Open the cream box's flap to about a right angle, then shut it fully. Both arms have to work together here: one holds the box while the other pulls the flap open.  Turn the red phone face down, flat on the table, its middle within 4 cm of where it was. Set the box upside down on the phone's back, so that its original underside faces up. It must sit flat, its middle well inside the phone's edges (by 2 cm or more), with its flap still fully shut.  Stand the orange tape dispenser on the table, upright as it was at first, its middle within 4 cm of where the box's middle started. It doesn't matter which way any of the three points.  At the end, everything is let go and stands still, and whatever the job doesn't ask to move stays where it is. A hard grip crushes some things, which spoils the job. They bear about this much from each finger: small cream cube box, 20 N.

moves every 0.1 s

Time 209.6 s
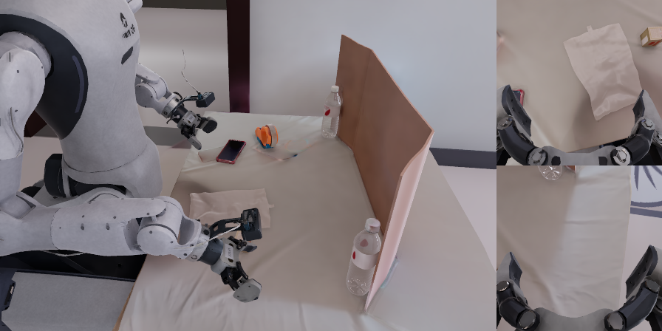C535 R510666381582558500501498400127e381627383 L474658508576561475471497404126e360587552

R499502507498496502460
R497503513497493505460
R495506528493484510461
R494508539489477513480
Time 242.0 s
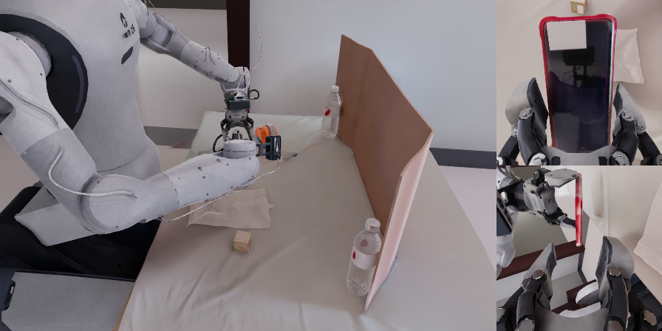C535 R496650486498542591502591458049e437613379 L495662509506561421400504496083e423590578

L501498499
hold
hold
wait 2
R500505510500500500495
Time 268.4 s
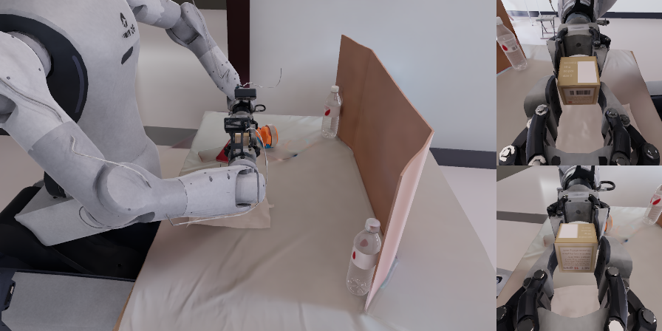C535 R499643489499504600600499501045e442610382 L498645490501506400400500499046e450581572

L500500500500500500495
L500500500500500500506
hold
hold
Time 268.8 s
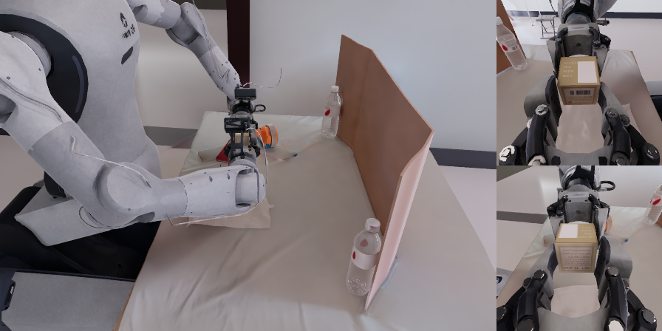C535 R499643489499504600600499501045e442610382 L498645490501506400400500499046e450581572

hold
R501500500500500500530
R501500500500500500530
R500501500500500500520
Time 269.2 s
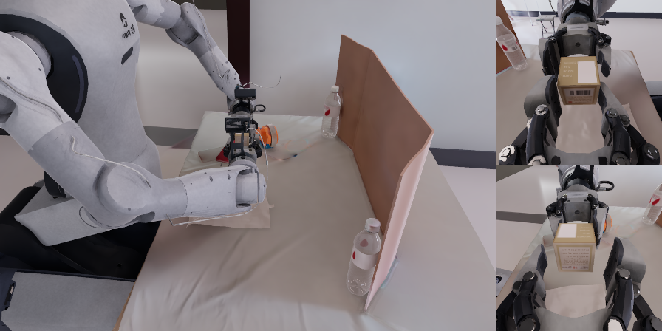C535 R499643489499504600600499501071e442610382 L498645490501506400400500499046e450581572

hold
hold
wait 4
R500500492
R500499484
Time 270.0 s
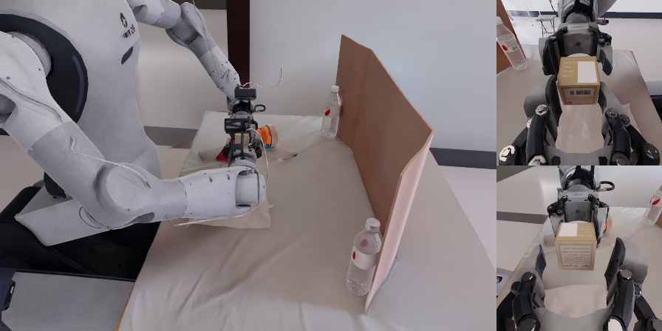C535 R499643487499503600600499501074e442609379 L498645490501506400400500499046e450580572

R501499465 L500499509
R501498451499501500500e495487464 L499499519
R502500442496507501500e485484451 L498509537511498502500
R498502441494510502500 L495519548522496504500
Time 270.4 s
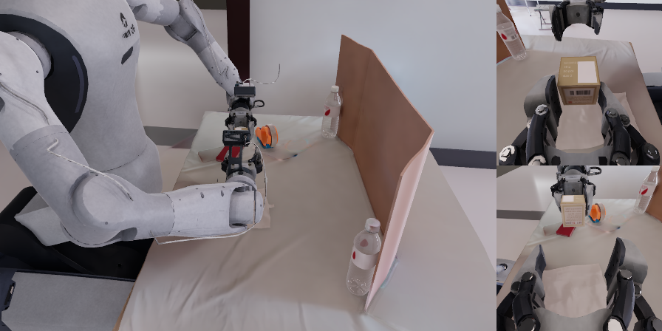C535 R499644467505507600600501495074e436605365 L497648500502517402400498497046e448577576

R493503441493512503500 L494521550527495504500
R492504442492515503500 L492522545529496505500
R491503442492515503500 L491521543529496506500
R491502442492515504500 L492520543529496505500
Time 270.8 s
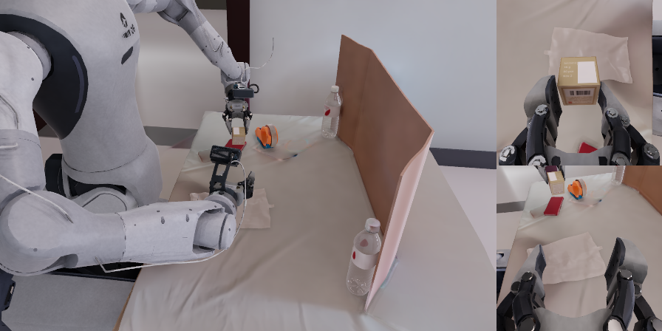C535 R496646443526519595596504473074e421598346 L495659520506558419401494489046e440564584

R493502442492516504500 L492521543530496505500
R492503443492516504500 L492521542529496505500
R492504442492516504500 L491521542529497506500
R492504442492515504500 L492521542529496506500
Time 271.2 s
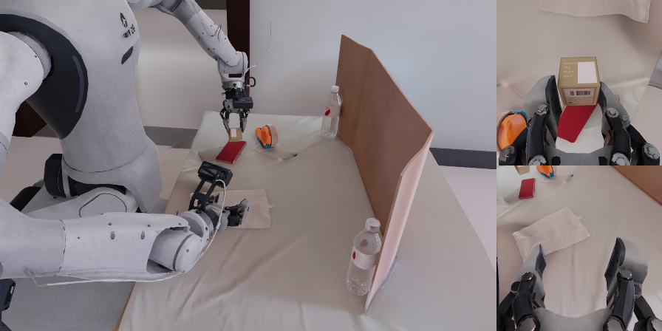C535 R494647421544530585588505453074e407588335 L492668537504586449402493481046e436558587

R492504442492515504500 L493521541529496505500
R493504441491516504500 L491522542530496505500
R493504442491516504500 L491527540528497505500
R492503445492515503500 L492532538527497506500
